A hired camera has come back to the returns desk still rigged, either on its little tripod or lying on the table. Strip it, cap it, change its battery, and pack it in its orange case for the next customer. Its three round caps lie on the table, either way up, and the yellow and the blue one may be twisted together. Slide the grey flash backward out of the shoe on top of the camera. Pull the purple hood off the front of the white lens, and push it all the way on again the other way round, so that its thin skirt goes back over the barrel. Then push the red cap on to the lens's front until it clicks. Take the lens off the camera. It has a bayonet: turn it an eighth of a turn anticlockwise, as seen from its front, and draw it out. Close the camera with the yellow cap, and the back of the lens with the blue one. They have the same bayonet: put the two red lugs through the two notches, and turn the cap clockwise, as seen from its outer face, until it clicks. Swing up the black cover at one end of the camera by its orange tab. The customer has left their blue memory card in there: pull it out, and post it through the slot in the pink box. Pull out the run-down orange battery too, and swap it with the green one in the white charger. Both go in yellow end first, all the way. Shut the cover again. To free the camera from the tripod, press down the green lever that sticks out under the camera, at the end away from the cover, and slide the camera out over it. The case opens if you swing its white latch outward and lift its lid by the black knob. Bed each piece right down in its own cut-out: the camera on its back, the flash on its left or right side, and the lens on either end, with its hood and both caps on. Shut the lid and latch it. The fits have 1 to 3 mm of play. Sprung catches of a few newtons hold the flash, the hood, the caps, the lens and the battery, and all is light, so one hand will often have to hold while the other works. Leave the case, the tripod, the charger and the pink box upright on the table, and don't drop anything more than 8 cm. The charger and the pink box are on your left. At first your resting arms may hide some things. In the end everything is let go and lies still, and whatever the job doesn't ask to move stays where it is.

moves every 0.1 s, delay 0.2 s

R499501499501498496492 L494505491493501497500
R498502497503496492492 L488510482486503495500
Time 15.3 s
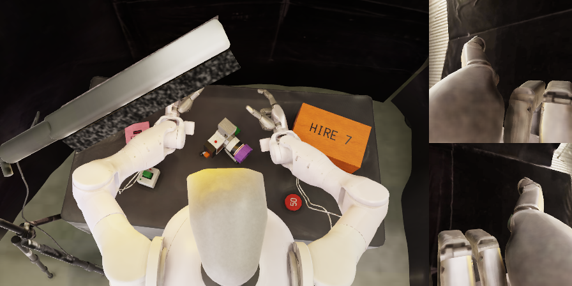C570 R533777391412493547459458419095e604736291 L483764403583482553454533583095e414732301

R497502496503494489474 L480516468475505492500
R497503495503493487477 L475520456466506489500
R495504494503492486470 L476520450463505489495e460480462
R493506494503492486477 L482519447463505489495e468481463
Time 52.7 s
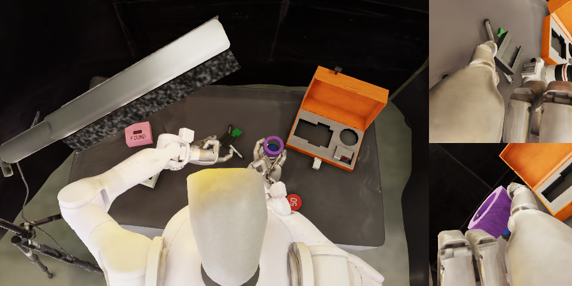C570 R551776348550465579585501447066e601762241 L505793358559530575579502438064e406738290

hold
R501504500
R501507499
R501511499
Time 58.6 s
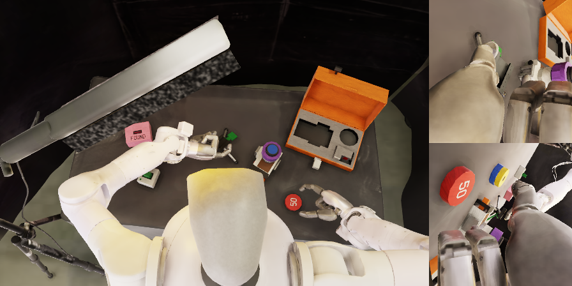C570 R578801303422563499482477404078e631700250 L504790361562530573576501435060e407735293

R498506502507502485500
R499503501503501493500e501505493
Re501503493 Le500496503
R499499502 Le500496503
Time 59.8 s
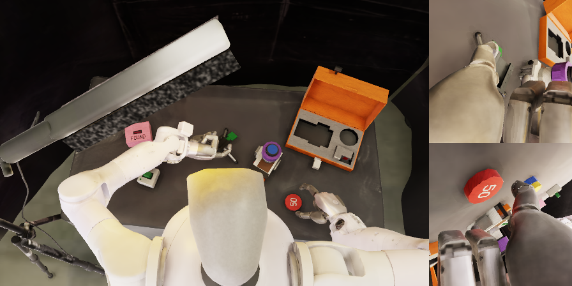C570 R578806304445583513475499403078e631700250 L504790361562530572576501435060e406734293

R499506500 L485496494496499488500
R497512501 L470496486493498485496
R495516501 L459494479491496482500
R494515501 L454495474493495488494
R493514502 L453498470494494493500
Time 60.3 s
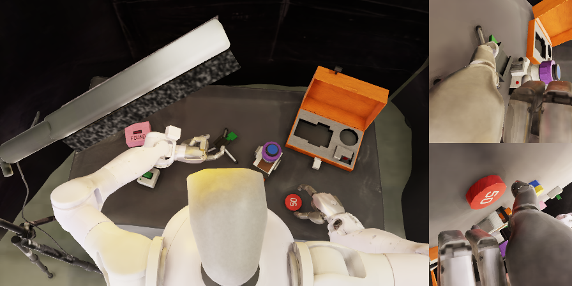C570 R577810305446583513475499403078e632705246 L495788357565523572576481438059e402735286

R495510502 L451500468494493497495
R497506502 L448503463494493500500
R499503501500500500470 L448503465495493503500
R500501500500500500470 L449506464495493506500
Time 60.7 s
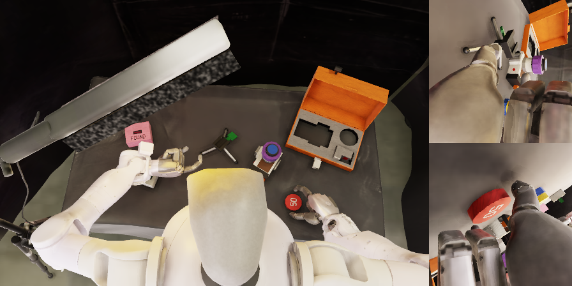C570 R575815305445583513475499403078e631714241 L474785345560522577579468447051e392738263

R500500500501500500492 L450508467495493510500
R500500500501500500492 L450510469495493512500
R500500500500500500492 L450515477495494517500e490461480
L452522481494494522500
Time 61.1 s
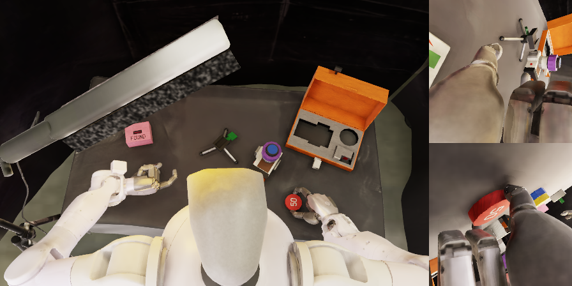C570 R574816305445583514475499403057e631715240 L452787331548533581588474459050e386728243

L465519490496496518500
L477516496496497514500
L489508500498499508500
L498502499e499496503
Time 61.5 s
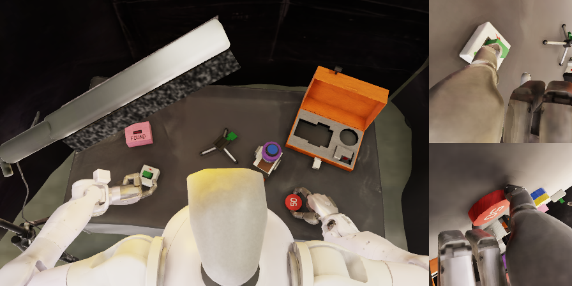C570 R574816305445583514475499403057e631715240 L434794325530549582594497467050e384718236

hold
hold
hold
hold
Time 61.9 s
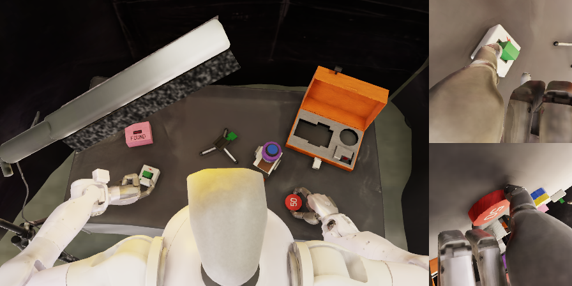C570 R574816305445583514475499403057e631715240 L432795325528551581594501467050e384716237

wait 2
R500495501 L501505503
R500491501 L503509505500499500500
R499489506502498502490 L503508507
R497487511503497504490 L502508508
R497490511503497504490 L501506507
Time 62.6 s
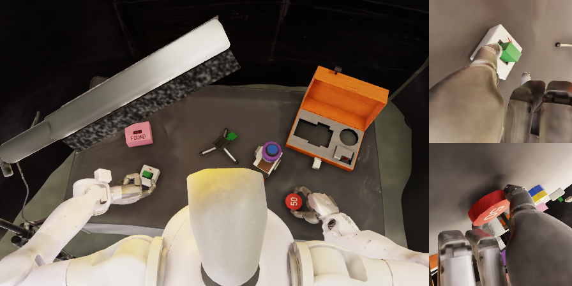C570 R574813306445582514476500403057e631713241 L433798326527551581595501468050e383715241

R497493508502498503490 L501503505
R498494506501498502490 L501503504
R498494506502498502490 L501503505
R492480523506493508490 L501504507e503519491
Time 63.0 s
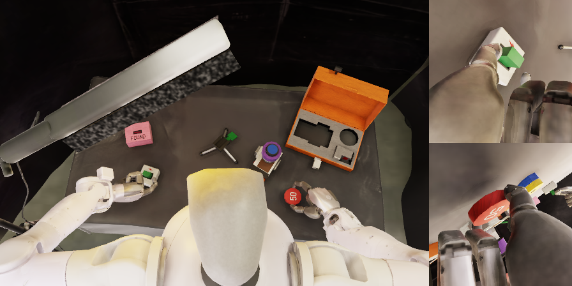C570 R573809310440578514479502402057e631713242 L434801328527552581595501468050e382713248

R485466539511487514490 L502506507e504523490
R484458540511487511490 L502503504500499500467
R485454537509487508490 L500501501500499500467
R483455537504487502490 L499501500500500500491
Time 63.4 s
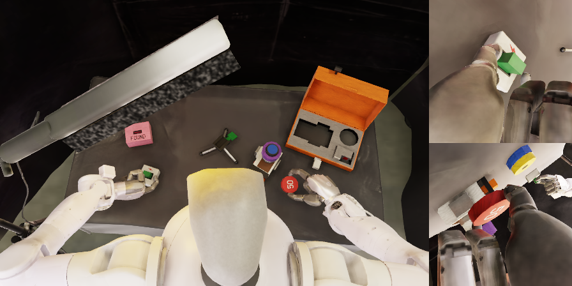C570 R568798321428568513492511401057e630718241 L435803331527551582595501468039e383719246

R481457537501488496490 L499500500500500500494
R479474539496490487490 L500500500500500500494
R477490541491491480490 L500500500500500500494
R482499531492494484490 L500500500500500500504
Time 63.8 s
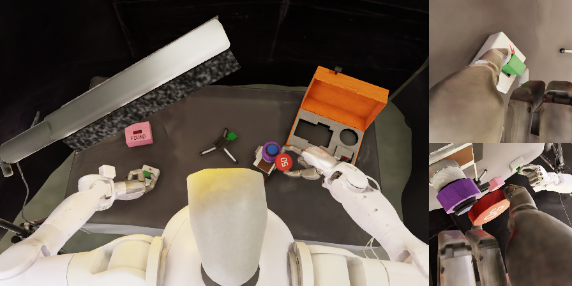C570 R560781337428569501512514402057e628726245 L435803331527551582595500469025e383719246

R488505521494498489490
R495505510497499495490
R498500503
hold
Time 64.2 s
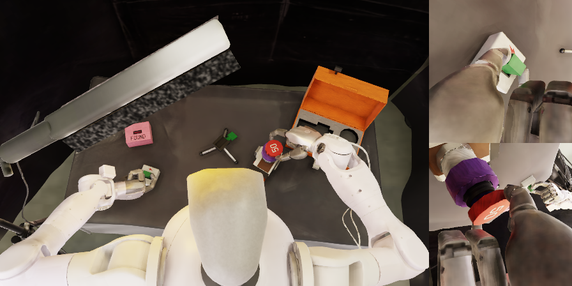C570 R554782348445583488521499402057e622738257 L435803331527551582595500469025e383719246

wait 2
R500502500 L500496500
R500505501499500500490 L500492500
R500506501 L500490500
R500505500 L500490500
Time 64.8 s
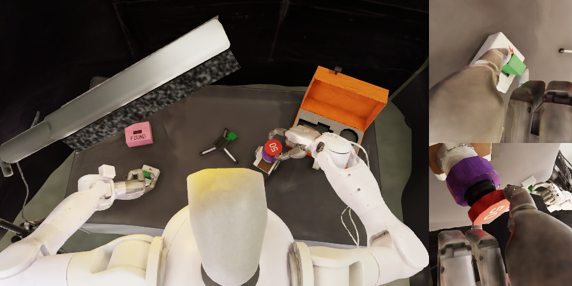C570 R553782349445583488521499402057e621738258 L435801331527551582595501469025e383717247

R500503500 L500492500
R500503500 L501495499
R500503500 L501496499e501509486
R500503500 L500495499e501509486
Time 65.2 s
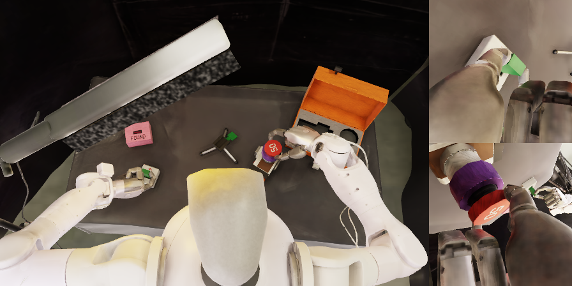C570 R554784349445583487521499402057e621739258 L435797331527551582595501469025e382711249

R500505500 L507486497506499498500
R500507499 L514479493511498495500
R500507499 L527485495513499494500
R500506499 L539492498515502494500
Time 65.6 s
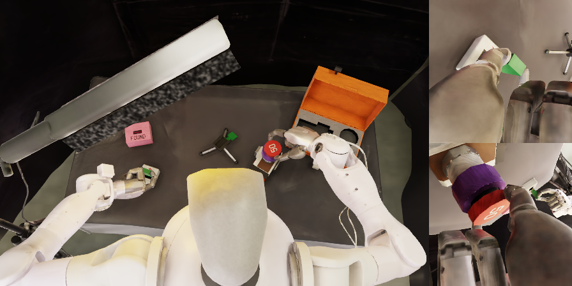C570 R554786349445582487521499402057e620740258 L437793330527545585595501469025e383716242

R500502500 L538504502505508498500e503518514
L533515506496513503500e505526521
R500501500499500500522 L524520507491515506500
R500501500499500500522 L519524504486517508500
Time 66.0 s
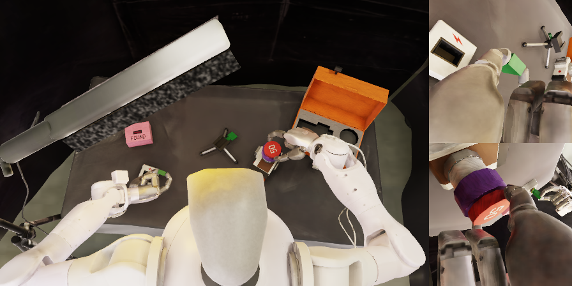C570 R553787349445582487521499402057e620740258 L452793329536535587592500462025e385724241

R500501500500500500513 L512519503491511505500
L505513502497504502500e502504516
R500494500 L502511499e498494514
R500488500 L499505502
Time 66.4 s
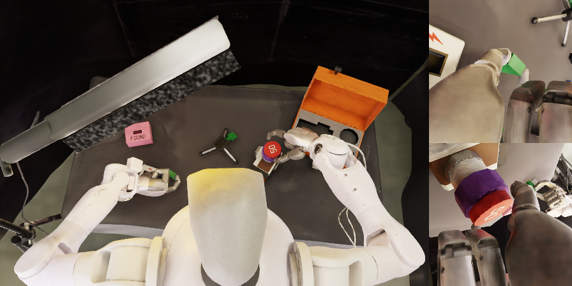C570 R554788349445582487521498402075e620740258 L459802330547550572583500445025e389735249

R495483492500499500500 L500502501500500500524
R489480484499498501500 L500500501500500500524
R484492468499496502500 L500500500500500500512e496489510
R480504455499495504500 Le495487511
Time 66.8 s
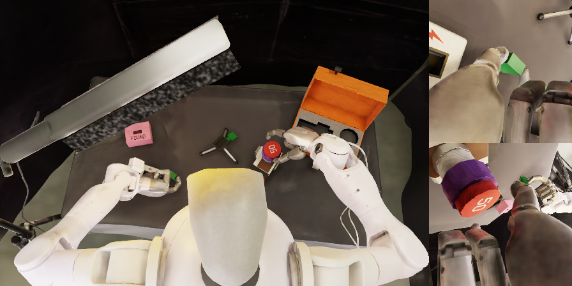C570 R552782346444582486522498402075e622738257 L459805330547551572583501444037e388733252

R484522453498498504496 L499483502
R488534455499500504500 L500469501
R489540459499501504500e504492486 L498480502
R490544463499502503500e500501490 L498496502
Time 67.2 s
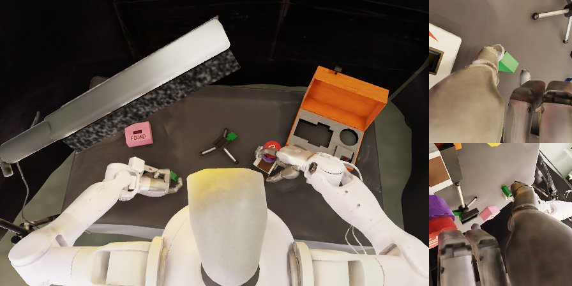C570 R544786328441579483526499404074e625733249 L460800330548551571583500444043e386729254

R493534474 L498499502e498491507
R494523483500501502500 L498499502e498490508
R497511493 L498497504
R499502498 L498498503
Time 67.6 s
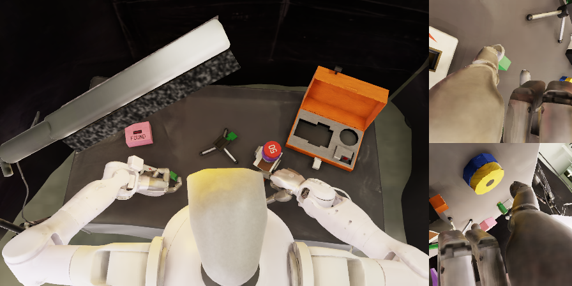C570 R541802315437576483525499403073e625733245 L460798329548552571583500444043e385724255

L498499501
hold
hold
hold
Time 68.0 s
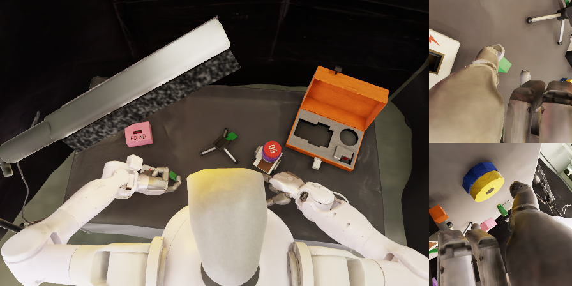C570 R540804313437576484524499403073e625734244 L459797330548551571583501444043e385723256

hold
R498503499
R496506498
R493511496
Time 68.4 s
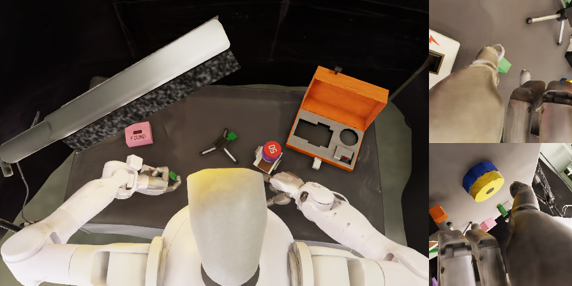C570 R540804313437576484524499403073e625734244 L459797330548551571583501444043e385723256

R491515496
R491515497
R491513498
R494509499
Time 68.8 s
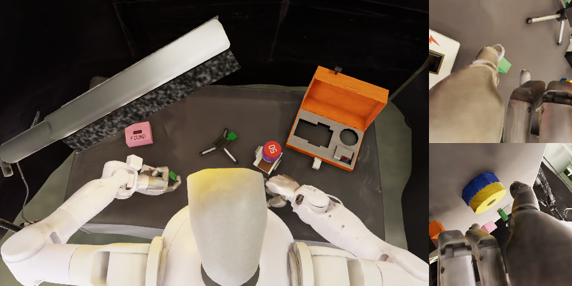C570 R537809312437576483524499403073e623738243 L459797330547551572583501444043e384723256

R496506499
R498503500500500500470
R500501500500500500470
R500501500500500499492
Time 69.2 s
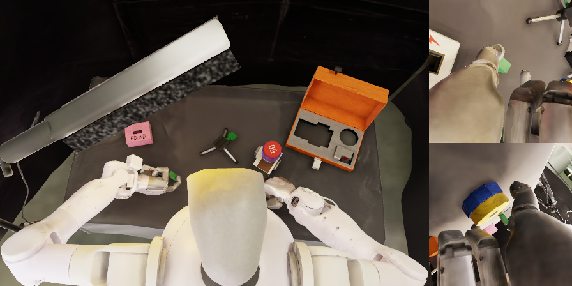C570 R534813311436575484524499403063e621741243 L459797330547551572583501444043e384723256

R500500500500500499494
R500500500500500500494
R500501500500500500494
R500500500500500500504
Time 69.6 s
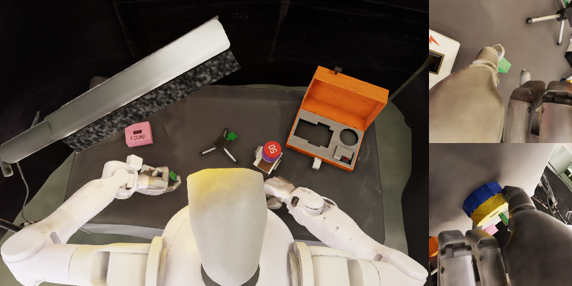C570 R534813311437576484524499403051e621741243 L459797330547551572583501444043e384723256

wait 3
R500495500 L507497505506500502500
R500490500 L514494509512501504500
R505476504500501510500 L527490513522502507505
R509465508500502519500 L538486516530502510505
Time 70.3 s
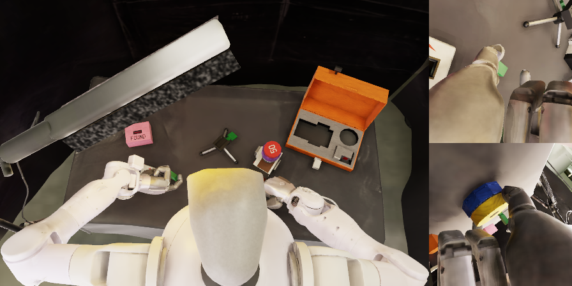C570 R534811311437576484524499403051e621741243 L461796332547548575583506444043e385724256

R513460512499503528500 L545485512532504510510
R516457514498504535500 L549485509533506509509
R515461514495506533500 L551485504534508508511
R512465513493508530500 L552486500534509507508e520531510
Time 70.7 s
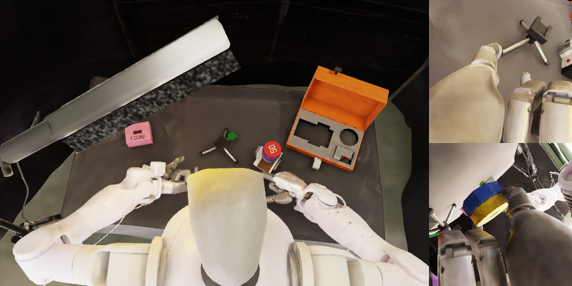C570 R538795315414549485520505402051e623737242 L478790337546517587576543451052e388733257

R513462512489514519500 L552487496533509505511e521529512
R515459510484520510500 L552488494534510504508
R514467506488517501500 L550489491534511503508
R511477502491512494500 L548490489533512502506
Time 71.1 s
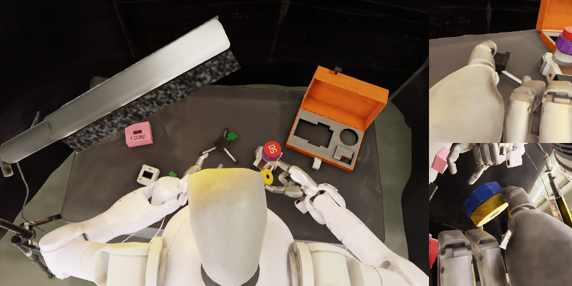C570 R544778321401513500500495400051e623736237 L500785337558478578564571472066e397746261

R505489501495505496500 L544492487533512501500
L542492485533512500500
L538492485533511498500
L534493484534511496500
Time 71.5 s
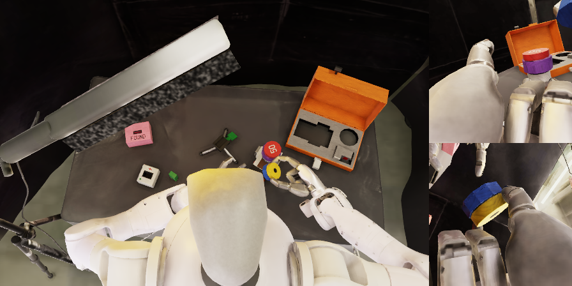C570 R548769323402517512485484402051e629720238 L520781331571447545559580502072e408756267

L528495484533511495500
Re498505494 L523495485532510495500
Re498506493 L515496489524507496500
L509497493515505496500
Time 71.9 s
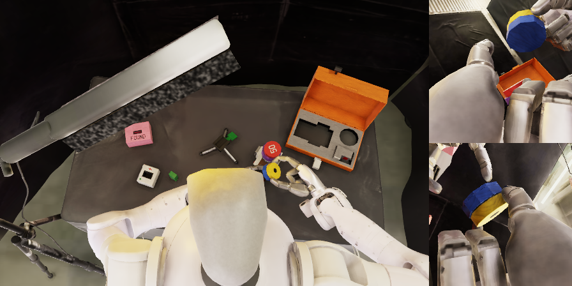C570 R548769323402517512485485402051e629720238 L534779325572431500566569531072e420762274

L505499497507503498500
L502499499
hold
hold
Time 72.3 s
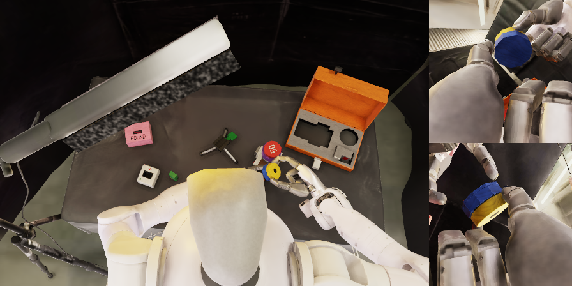C570 R548769323402517512485485402051e629721237 L537778322569429482571559538072e426763277

hold
hold
hold
L503498500
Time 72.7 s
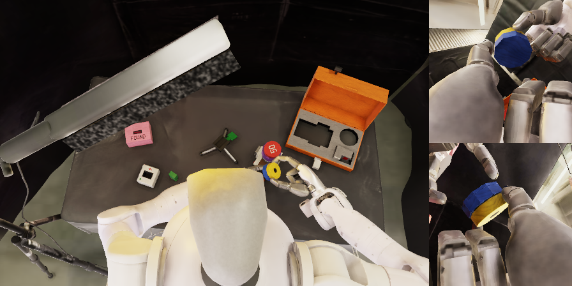C570 R548769323402517512485485402051e629722236 L537778322569429482571559538072e426763277

L507494500500499500500
L511489499
L514487498
L511489499
Re497506493 L507492499
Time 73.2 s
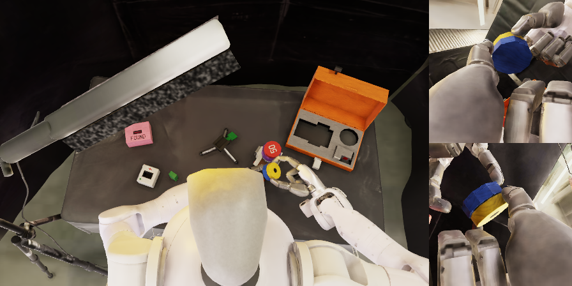C570 R548769323402517512485485402051e629722236 L541775321569430482570559539072e427764278

Re497506493 L503497500500499499471
L501499500500499499471
L500500500500500500490
L500500500500500500493
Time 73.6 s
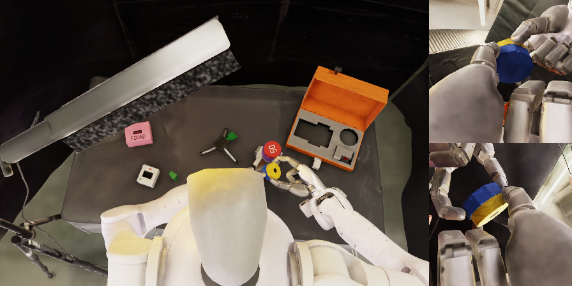C570 R548770323402517512485484402051e628723235 L543773321568429483571559539055e428764278

L500500500500500500493
L500500500500500500493
R500500500501500500500 L500500500497503500490
R500500500502499500500 L500499500494507500490
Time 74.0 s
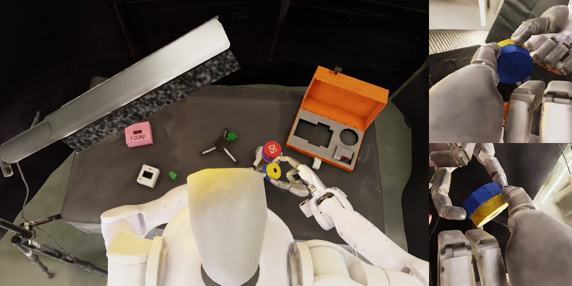C570 R548769323402517512485485402051e628723235 L543772321568429483571559540054e428764278

R500499500503497500500 L499499500491512500490
R500500500503496500500 L499499501487516500490
R500500500504496500500 L499499501486517500490
R500500500504496500500e494513495 L499499501486517499490
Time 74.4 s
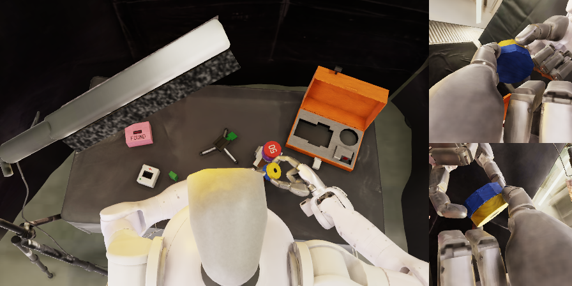C570 R548769323402517510488487402051e627725234 L543772321566427482575562522054e428762281

R500500500504496500500e494514494 L499499501486517499490
R500500500503496501500 L499499501486517500490
R500499501503497501500 L500499502490512500490
R500499501502498500500 L500499501494508500490e504487519
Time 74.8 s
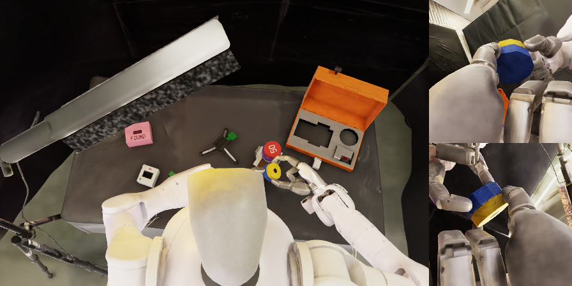C570 R548770323401516505494492401051e626729233 L542772321560422482577562487054e430760286

L500500500497504500490e501489515
Re497506496
R504496500e498502495 L497504500
R507492500 L493509500
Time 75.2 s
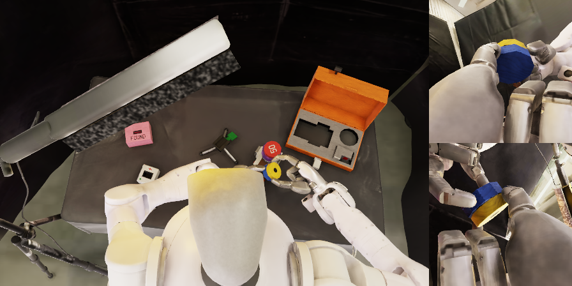C570 R548769323401516503496494400051e626730234 L542771322558420482575560474054e431756292

R508491499 L491510500
R508492499 L492509500e498492509
R505496500e499501495 L496506500e499491510
Re497506495 L499500502
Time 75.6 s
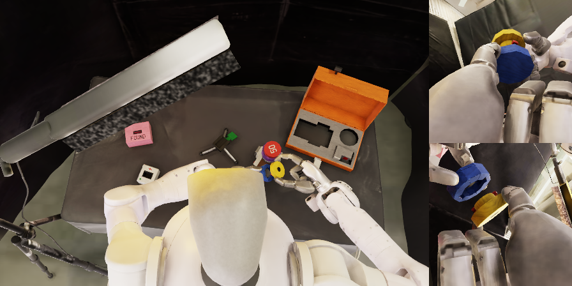C570 R551766323401515503496494400051e626728233 L539775321558420482575560474054e431756291

hold
hold
hold
R509508500502499498500
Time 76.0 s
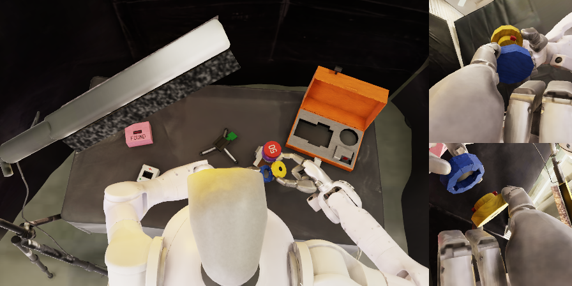C570 R552765323401515503496494400051e626727232 L539776321558421482575561474054e431754294

R517515500503498497500
R528527499504499493500
R537538499505499489500e494512497
R537544499503500483500e495510497
R533548499502502479500
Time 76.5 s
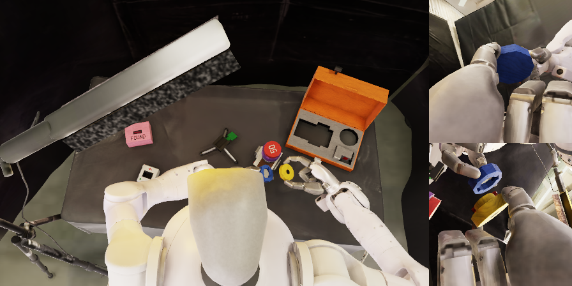C570 R561775323403524502498500400051e626729232 L539776322558420482575561474054e431754294

R531551498499503476500
R529551498497504473500
R525546498496504476500
R522540499496503481500
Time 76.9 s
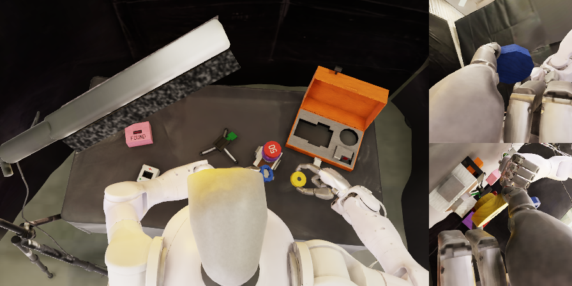C570 R576796322417555505495502400051e625730232 L539776322558420482575561474054e431754294

R513527500498502490500
R505517501499501497500e498507504
R501511501e499504504
R501505501
